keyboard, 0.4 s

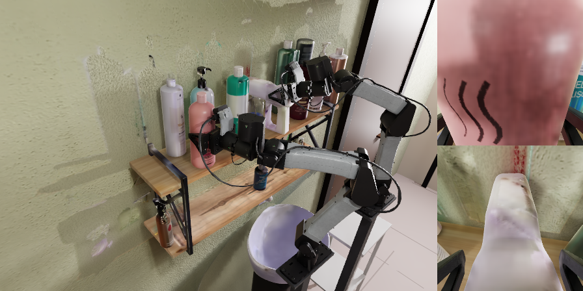R 227 430 1047, -73 33 59, 63 0 78, 93. L -45 462 810, -77 1 64, 64 -1 77, 98. Camera 1325, 0 54 84, 100 -1 0

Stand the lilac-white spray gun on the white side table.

R> x1
